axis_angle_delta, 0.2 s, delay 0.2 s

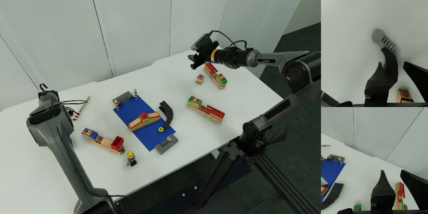R 409 -290 268, 89 9 -44, 25 -92 31, 45. L 449 386 32, -3 18 -98, 60 -78 -16, 58. Camera -179 207 804, 55 -30 -78, -48 -88 0

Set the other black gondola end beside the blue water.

right position: 0.0 0.0 0.0; gripper: 4.6
left position: 0.1 0.2 -0.8; rotation: 0.08 -0.88 -0.46 0.3; gripper: 1.6
